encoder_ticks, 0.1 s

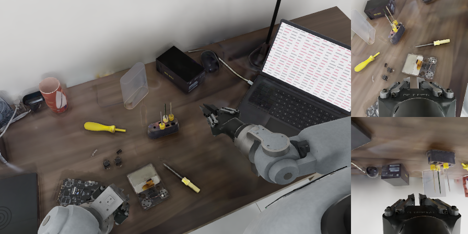R joints -33 49 -55 121 -120 4 -70, 466 -62 152, 89 15 -42, -16 99 0, 11. L joints 118 -20 -50 -133 -17 34 28, 331 227 125, 44 -38 -81, -88 -38 -29, 16. Camera 5 233 971, 48 -22 -85, -41 -91 0
1675,2601,1422,3430,682,2094,1256,11,3389,1826,1477,538,1849,2430,2366,16

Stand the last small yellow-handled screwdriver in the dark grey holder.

1640,2497,1452,3458,669,2064,1326,12,2990,1928,1868,583,1938,2396,2459,16
